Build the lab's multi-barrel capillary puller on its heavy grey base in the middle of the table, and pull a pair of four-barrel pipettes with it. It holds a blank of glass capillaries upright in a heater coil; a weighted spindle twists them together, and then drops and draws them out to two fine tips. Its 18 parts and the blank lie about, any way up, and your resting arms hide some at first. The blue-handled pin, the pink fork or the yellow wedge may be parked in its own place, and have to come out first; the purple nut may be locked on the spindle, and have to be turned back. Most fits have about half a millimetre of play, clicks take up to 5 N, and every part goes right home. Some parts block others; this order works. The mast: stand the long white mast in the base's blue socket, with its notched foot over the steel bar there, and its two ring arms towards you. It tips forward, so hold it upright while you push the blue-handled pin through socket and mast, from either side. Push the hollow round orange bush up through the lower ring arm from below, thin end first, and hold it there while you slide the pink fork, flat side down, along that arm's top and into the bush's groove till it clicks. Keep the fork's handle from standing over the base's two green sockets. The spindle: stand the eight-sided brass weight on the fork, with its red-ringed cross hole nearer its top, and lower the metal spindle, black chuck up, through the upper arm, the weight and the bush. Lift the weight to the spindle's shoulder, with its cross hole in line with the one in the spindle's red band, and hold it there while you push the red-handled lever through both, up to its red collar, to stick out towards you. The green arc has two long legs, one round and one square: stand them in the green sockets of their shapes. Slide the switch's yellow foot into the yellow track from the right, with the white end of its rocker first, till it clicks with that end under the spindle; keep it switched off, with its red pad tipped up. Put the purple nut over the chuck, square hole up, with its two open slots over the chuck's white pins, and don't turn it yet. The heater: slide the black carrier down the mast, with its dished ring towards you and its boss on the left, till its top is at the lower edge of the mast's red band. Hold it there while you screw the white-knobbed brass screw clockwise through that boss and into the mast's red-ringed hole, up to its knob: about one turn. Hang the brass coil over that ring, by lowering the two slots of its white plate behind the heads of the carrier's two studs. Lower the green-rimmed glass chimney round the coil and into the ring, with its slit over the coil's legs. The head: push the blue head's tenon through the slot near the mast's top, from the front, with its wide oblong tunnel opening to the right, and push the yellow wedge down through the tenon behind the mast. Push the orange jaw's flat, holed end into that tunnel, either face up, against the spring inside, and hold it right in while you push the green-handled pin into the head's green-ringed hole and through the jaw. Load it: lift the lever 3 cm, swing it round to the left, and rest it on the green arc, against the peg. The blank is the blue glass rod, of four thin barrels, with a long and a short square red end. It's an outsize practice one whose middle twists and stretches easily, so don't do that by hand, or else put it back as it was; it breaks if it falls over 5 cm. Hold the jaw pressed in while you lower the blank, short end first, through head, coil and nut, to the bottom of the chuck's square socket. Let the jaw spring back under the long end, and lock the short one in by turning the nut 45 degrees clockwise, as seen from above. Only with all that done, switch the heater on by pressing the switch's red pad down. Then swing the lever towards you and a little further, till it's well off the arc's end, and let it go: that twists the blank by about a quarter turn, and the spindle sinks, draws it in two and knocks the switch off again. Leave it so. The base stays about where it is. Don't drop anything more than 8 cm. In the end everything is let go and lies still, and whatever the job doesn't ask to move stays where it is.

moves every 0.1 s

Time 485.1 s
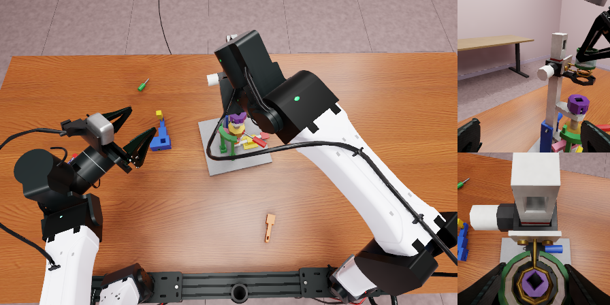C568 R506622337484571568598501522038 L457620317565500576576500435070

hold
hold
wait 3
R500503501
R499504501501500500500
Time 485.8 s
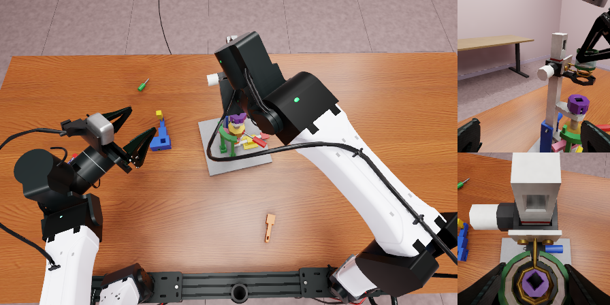C568 R506623337484571569598501522038 L457620317565500576576500435070

R500507500
R500508499
R501509499
R500509500
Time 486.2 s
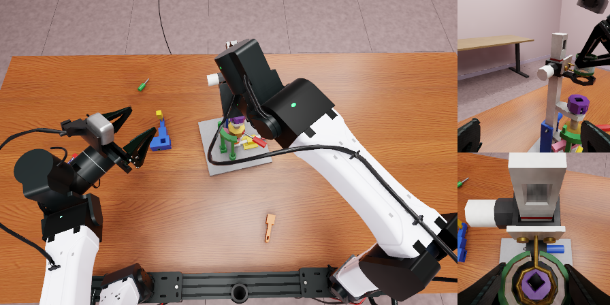C568 R506625337484571569598501522038 L457620317565500576576500435070

R500509500500499500500
R500508500
R500506500
R500506500
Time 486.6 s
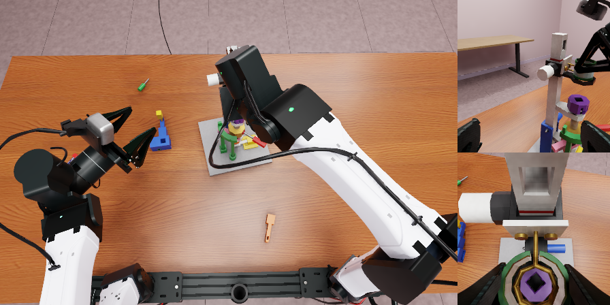C568 R506628337484570569598501522038 L457620317565500576576500435070

R500506500
R500508500
R500509499
R500510499498499498500
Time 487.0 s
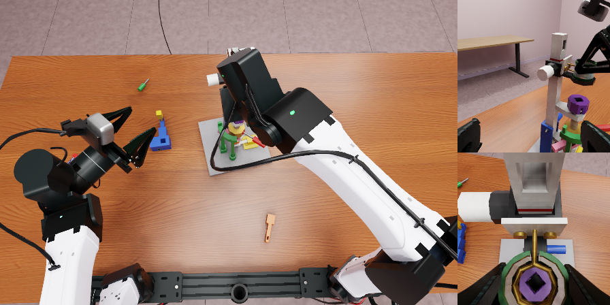C568 R506628337483569570598502522038 L457620317565500576576500435070

R500506500
R500501501499499499500
hold
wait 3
R499500501 L498506509498497499479
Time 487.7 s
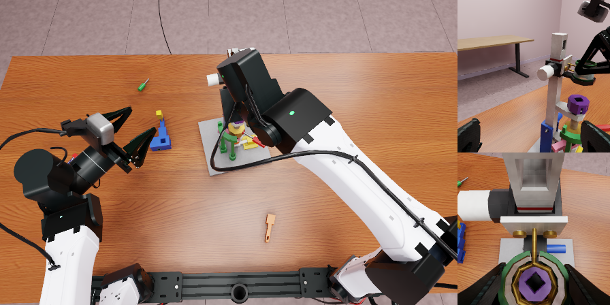C568 R506628337483569570598502522038 L457620318565500576576500435064

R498498500500499500500 L495512519497494499479
R498498500500499500532 L492526534495487498490
R498498500500499500532 L491535544493483498500
R499484492501499501517 L489552552490476497500
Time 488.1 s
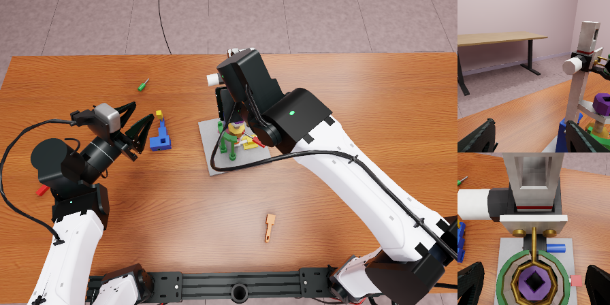C568 R506629336484570569598501522069 L454628328556502583583497444049

R501470483503499502500 L486565556488471497500
R502474476502497502500 L485577551486466498500
R505481472502496501500 L484585544485463500500
R507496469500493500500 L483586530486461502500
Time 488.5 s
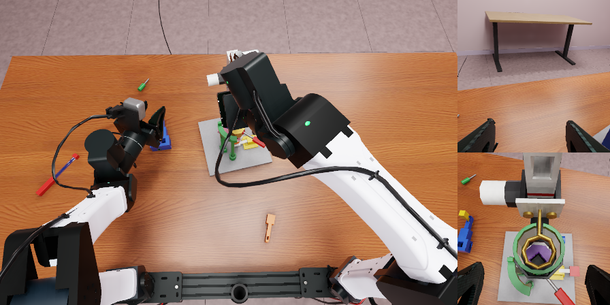C568 R507622329481569570597502525069 L453652344530513594595492471049

R507513466497490498500 L481586518487460504500
R504526467497486498500 L481576506489463505500
R499530468499483500500 L480566499490467506500
R496537475501481502500 L481544503494475505500
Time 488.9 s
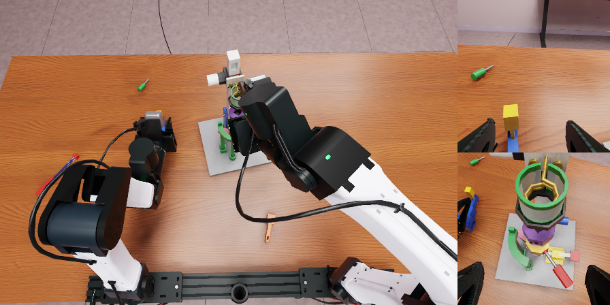C568 R510628319473569568593501535069 L450677347498526597600497503049

R493542482503480504500 L484528510496483503500
R494550484505480504500 L491509512500490501500
R498555483506479504500 L498497511503495500500
R504553480507480503500 L502495506502497500500
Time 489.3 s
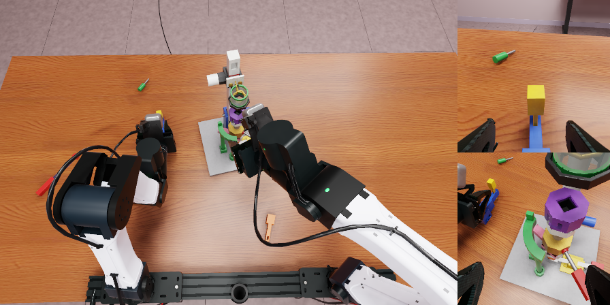C568 R509642315456558568585504552069 L446683348486528595599501514049

R506549478507481503500 L504497505
R505540478506483502500 L505497505
R504533480505486501500 L506497505
R502521486503490500500 L506497505
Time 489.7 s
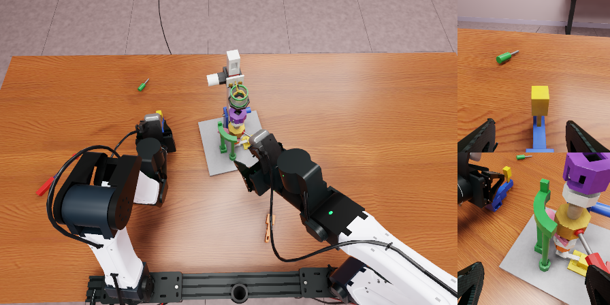C568 R511653309445551566577501564069 L445683348485528595599501515049

R501513492501493499500 L507497505
R500507496500496500500 L507497505
R500505498 L507497505
R500506498 L507497505
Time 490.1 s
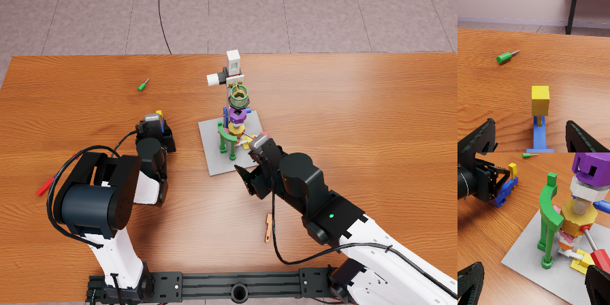C568 R511654308443550565575500566069 L446682348485528595599501515049

R500506498 L507497505
R501506498 L505498504
R501506498 L502500502
R501506498 L501501501
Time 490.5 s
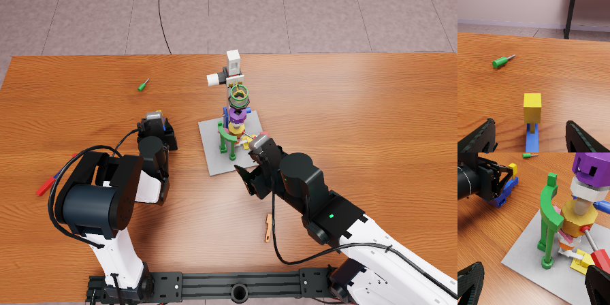C568 R511654308443550565575500566069 L447681349485527595599500515049

R501506498 L501502501
R501506498
R501506498
R500504499
R500502500
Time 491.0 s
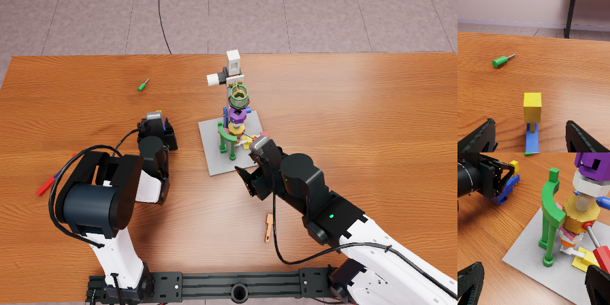C568 R511655307442550564574501567069 L447682349485527595599500515049

hold
hold
hold
hold
L499502510
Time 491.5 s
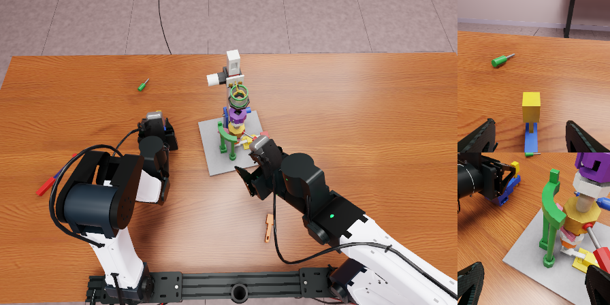C568 R511655307442550564574501567069 L447682350486527595599500515049

L497504520
L495506527
L494506528
L493504518
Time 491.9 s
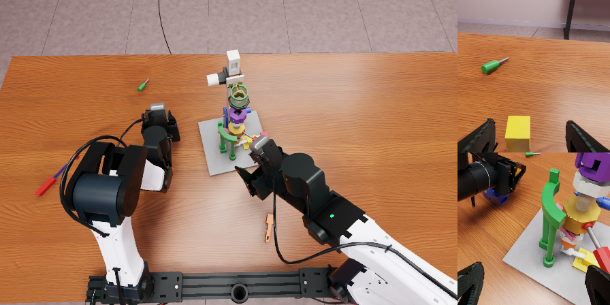C568 R511655307442550564574501567069 L448684358486527595599500515049

L493501508
L494500501
L494501500
L494501500
L494501500
L494500500
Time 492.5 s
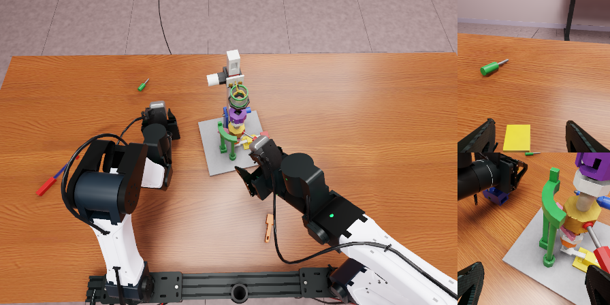C568 R511655307442550564574501567069 L447684359485527595599500515049

L494500500
L495500500
L496500500
L496500500
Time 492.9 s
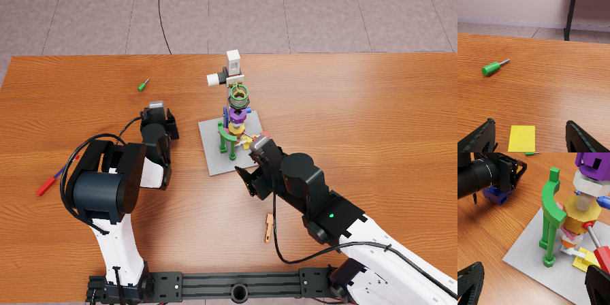C568 R511655307442550564574501567069 L447684359485527595599500515049

L497500500
hold
hold
hold
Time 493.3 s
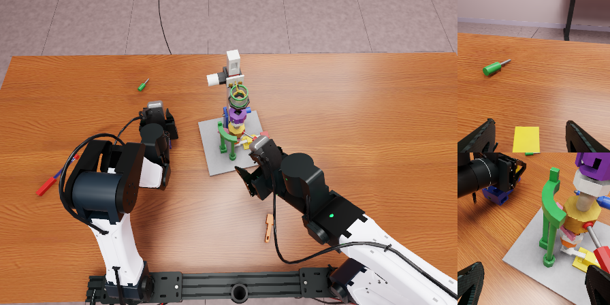C568 R511655307442550564574501567069 L446684359486527595599500515049

L500500500500499501460
L500500500500499501460
L499500500500499500473
L500500500500499500486
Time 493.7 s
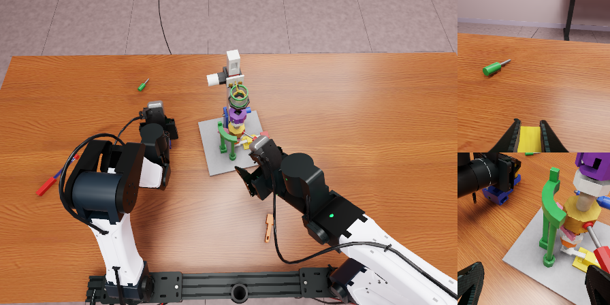C568 R511655307442550564574501567069 L446684359486527595599500515014

L500500500500499500487
L500500500500499500487
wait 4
L500495500
L500491501502499500490
L500485501
L500479501
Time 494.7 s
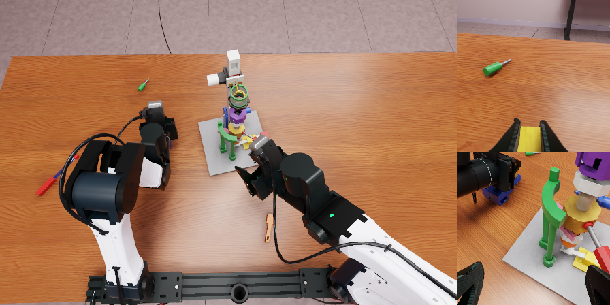C568 R511655307442550564574501567069 L446684359485528595599500515014

L500472501
L501465502504500500490
L501459504505500500490
L501457504505500500490
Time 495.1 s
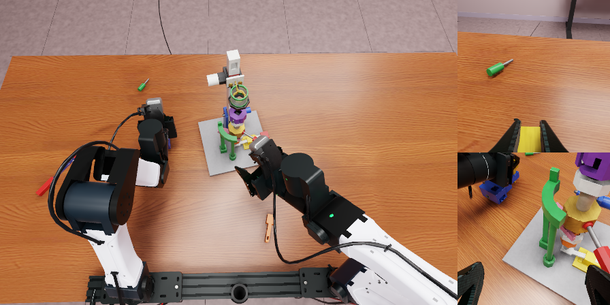C568 R511655307442550564574501567069 L446681358485532594599501515014

L501458505506500499490
L501458507507500499490
L501466506506500499490
L501471505506500500490
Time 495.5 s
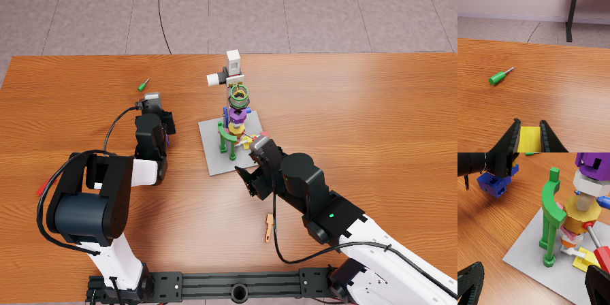C568 R511655307442550564574501567069 L446676359485532593599501515014

L501475504506500500490
L501476504506500500490
L501476504506500499490
L501476504506500499490
L501475504506500500490
L501475504506500500490
L501475504506500499490
L501475504507500499490
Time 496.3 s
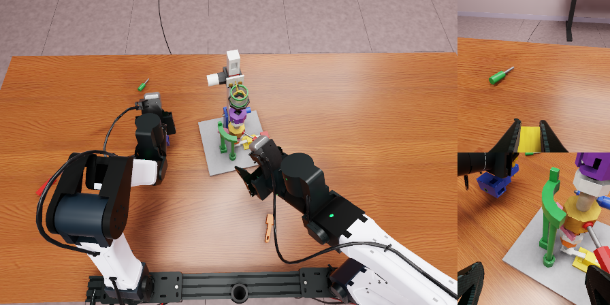C568 R511655307442550564574501567069 L446677359485533593599501515014

L501475505507500499490
L501475504507500500490
L501475504507500500490
L501475504507500499490
L501475504507500499490
L501475504507500499490
L501475504507500500490
L501475504507500500490
L501478504506500500490
L501482503505500500490
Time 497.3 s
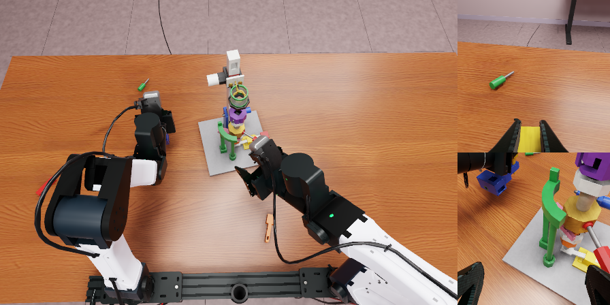C568 R511655307442550564574501567069 L446675359485531594599501515014

L501482503504500500490
L501482503504500500490
L501482503505500500490
L501483503504500500490
L501484503504500500490
L501484503504500500490
L501489501504500500490
L500493498504500501490
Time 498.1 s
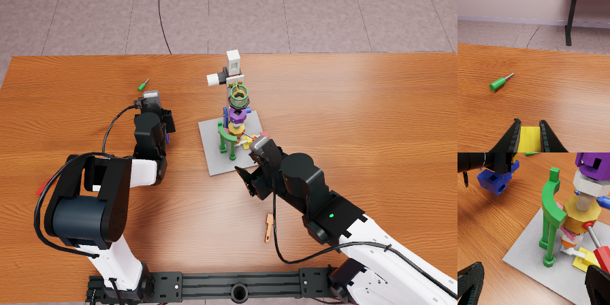C568 R511655307442550564574501567069 L446673360485529594599501515014

L501499497507500501490
L501510493509500502490
L501525489507500503490
L501537486503500504490
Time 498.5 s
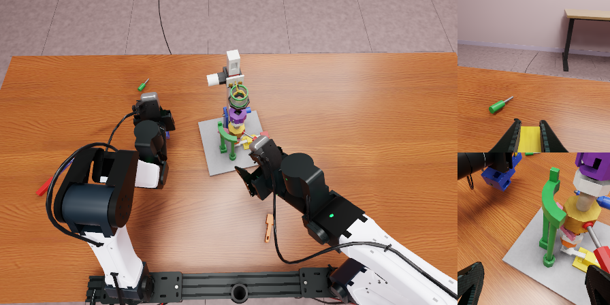C568 R511655307442550564574501567069 L445671360484512598599498516014

L500533488501500504490
L501527490501500504490
L502522492499501503490
L502521492498501502490
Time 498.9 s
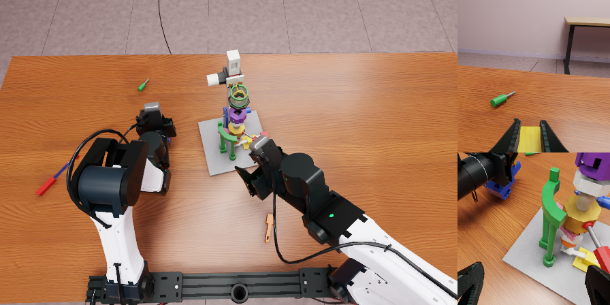C568 R511655307442550564574501567069 L445676359484507598599499516014

L503517493498501502490
L502515494497501502490
L503514494496501502490
L503513494496501501490
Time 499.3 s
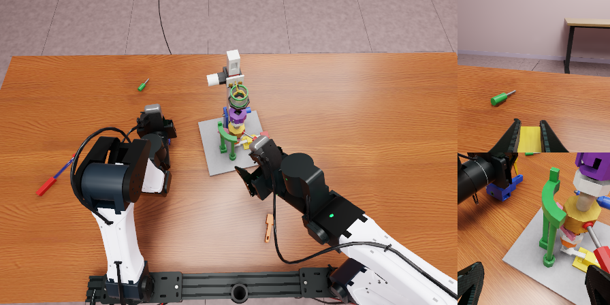C568 R511655307442550564574501567069 L445677358484506598599500516014

L503512494496501501490
L503512494496501501490
L503512494497501501490
L503512494497501501490
L503513494496501501490
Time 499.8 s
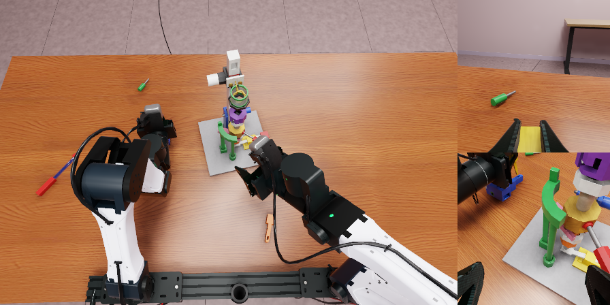C568 R511655307442550564574501567069 L445677358484506598599499516014

L503513494496501501490
L503513494496501501490
L503513494496501501490
L503513494496501501490
L503513494496501501490
L503513494496501501490
L503512495496501501490
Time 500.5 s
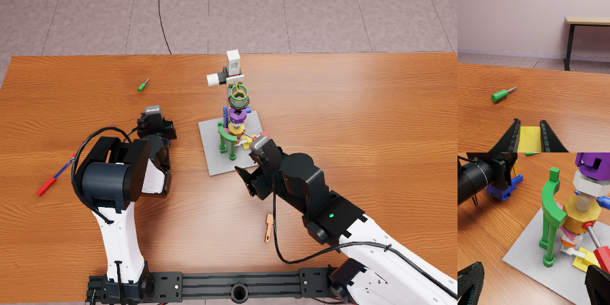C568 R511655307442550564574501567069 L445679358484507598599500516014

L503508496
L502506497
L502506497
L502506497
L503506497
L502506497
L502506497
L502506497
L502506497
L502506497
L502506497
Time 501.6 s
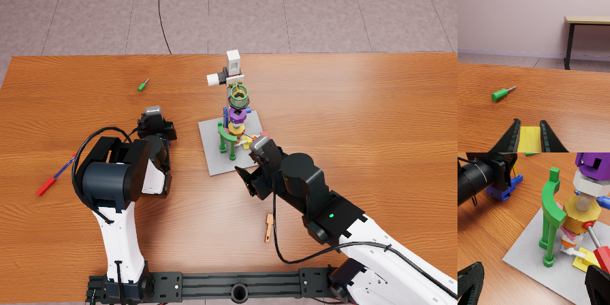C568 R511655307442550564574501567069 L445679357484507598599500516014

L502506498
L501505498
L501505498
R494509497496499497522 L501494499
R489518494493498495522 L500483499
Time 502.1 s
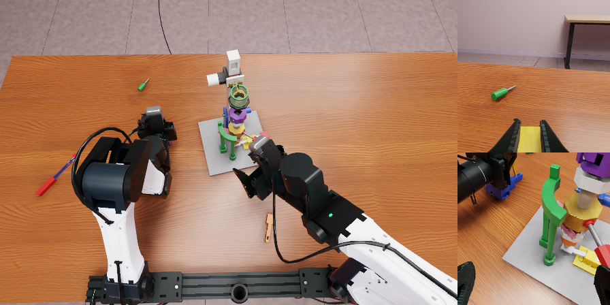C568 R511658307442553562574501567086 L445679357484509598599501516014

R481531489489496490510 L500465501501501500490
R473535484487495488500 L499450502504501500490
R468541480486495485500 L500432507508508499490
R467544477486496482500 L501417510511514497490
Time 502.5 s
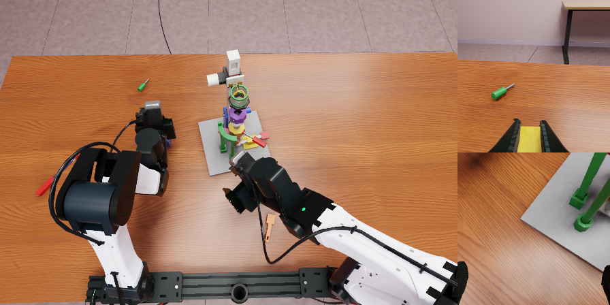C568 R505676299450574545568502573091 L446672356488516598599502512014

R465536488490501484500 L502407504512523497490
R463525501495506487500 L501400499512529496490
R457501526503515496500 L507389485514535497490
R454487543508522502500 L514382473516539497490
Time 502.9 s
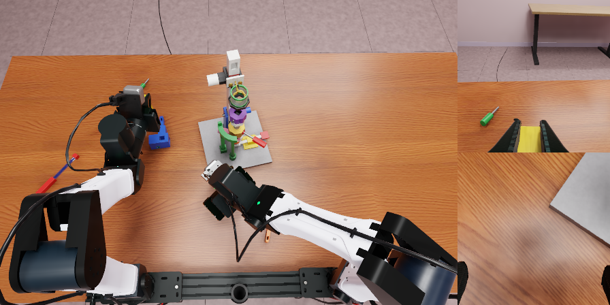C568 R493687299463584540571497571091 L445651353513517598599496488014

R456480550511526506500 L520384457517541498490
R459481548511526507500 L522390445517541499490
R462484544511525508500 L524406439515537500490
R463484542511525508500 L524416438514533501490
